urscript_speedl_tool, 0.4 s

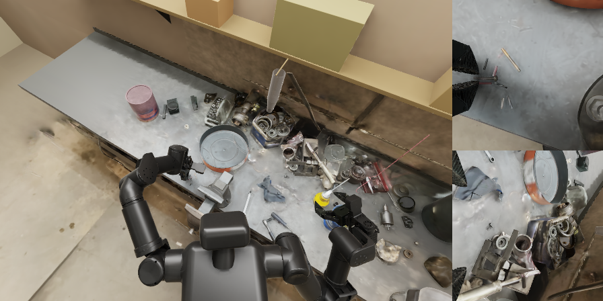R 425 1019 334, -30 58 76, 92 -5 40, 95. L -257 1287 542, -6 100 1, -28 0 -96, 10. Camera 1302, -1 87 49, 100 1 0

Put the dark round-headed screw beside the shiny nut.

speedl(in_tool([0.000, 0.000, 0.000, 0.00, 0.00, 0.00]), a=5) # right
rq_move(0) # right
speedl(in_tool([-0.002, -0.003, -0.003, 0.00, 0.00, 0.00]), a=5) # left
rq_move(255) # left
